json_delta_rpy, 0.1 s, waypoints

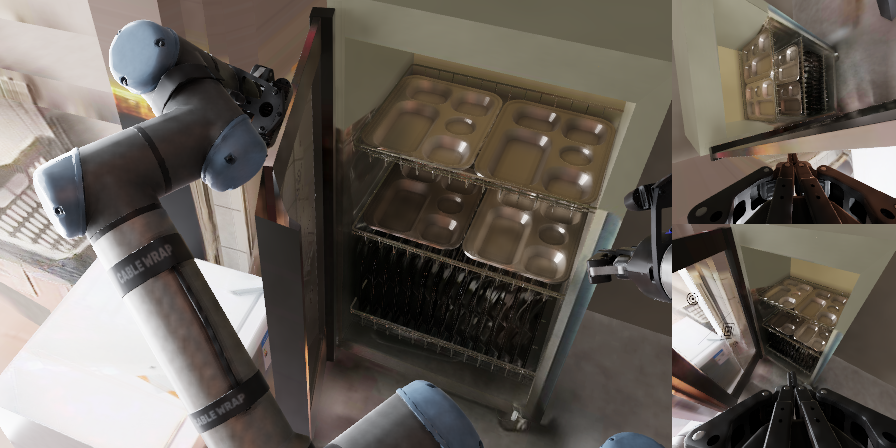R 107 -186 568, 74 -8 -67, -8 -100 3, 0. L 454 162 607, 50 -51 -71, -49 51 -71, 0. Camera -353 298 1179, 69 -20 -69, -28 -96 0

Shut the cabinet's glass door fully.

{"right": {"position": {"x": 0.5, "y": 0.2, "z": -0.2}, "rotation": {"roll": -0.5, "pitch": 0.5, "yaw": 0.3}}, "left": {"position": {"x": -31.3, "y": -77.1, "z": -0.9}, "rotation": {"roll": 0.1, "pitch": 0.0, "yaw": -0.6}}}
